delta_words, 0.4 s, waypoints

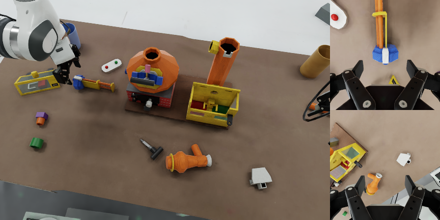R 375 462 192, -23 97 12, 49 22 -85, 75. L -356 688 509, -3 100 1, -22 0 -98, 84. Camera 763, 1 89 46, 100 -1 0

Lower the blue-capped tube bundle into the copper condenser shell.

R right 0 tipaway 0 open 1 L left 2 down 54 tipaway 0 open 1
